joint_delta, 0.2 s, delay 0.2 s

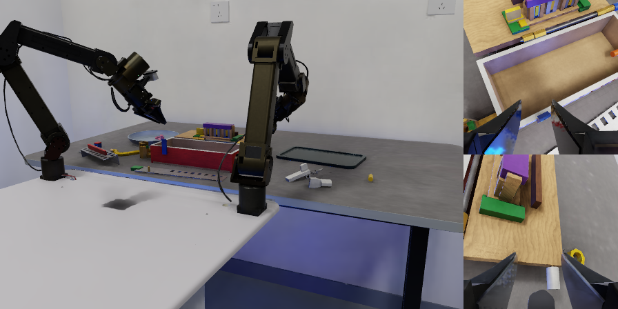R joints 4 110 78 -25 -45 -84, 452 -156 104, 33 72 -61, 89 -2 45, 41. L joints -42 65 45 -28 -7 -15, 254 106 141, 56 -35 -75, -44 -89 8, 28. Camera -817 -631 371, 88 40 -26, 41 -91 -1

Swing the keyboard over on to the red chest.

R469488428638487459501 L436474528387435427499
